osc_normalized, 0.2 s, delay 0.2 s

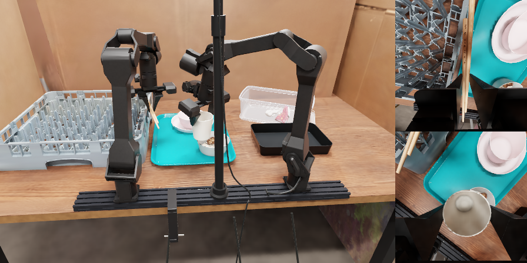R 214 17 151, 21 17 -96, 64 -77 0, 74. L 326 192 146, -1 1 -100, 23 -97 -1, 11. Camera -611 104 556, 87 -8 -48, -9 -100 0

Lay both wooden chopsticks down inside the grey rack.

[-0.015, 0.261, -0.049, 0.010, -0.004, 0.048, -0.72, 0.083, 0.323, -0.016, 0.005, 0.003, -0.122, 1.00]
